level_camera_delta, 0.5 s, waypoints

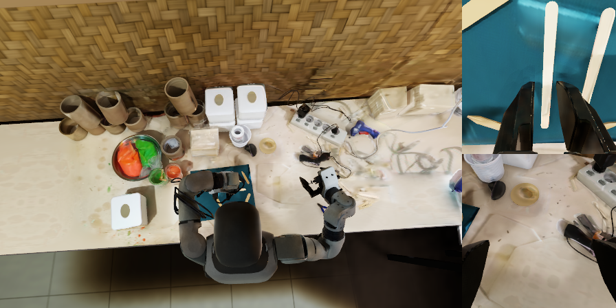R 291 889 206, -35 59 73, 91 4 41, 82. L -5 1069 179, 0 100 -1, -7 1 100, 18. Camera 1089, -1 95 30, 100 1 0

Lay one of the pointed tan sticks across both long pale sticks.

R500500500500500500500 L422472530499455500512
